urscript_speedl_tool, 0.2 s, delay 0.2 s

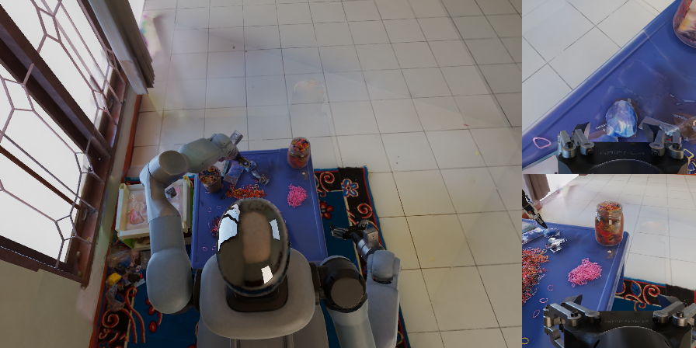R 302 1177 456, -23 60 77, 96 0 29, 104. L -100 1307 800, 26 92 29, 75 0 -66, 74. Camera 1738, -1 87 49, 100 2 0

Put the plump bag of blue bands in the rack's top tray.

speedl(in_tool([0.000, 0.000, 0.000, 0.00, 0.00, 0.00]), a=5) # right
rq_move(0) # right
speedl(in_tool([0.006, 0.007, 0.013, -0.01, -0.01, 0.02]), a=5) # left
rq_move(72) # left
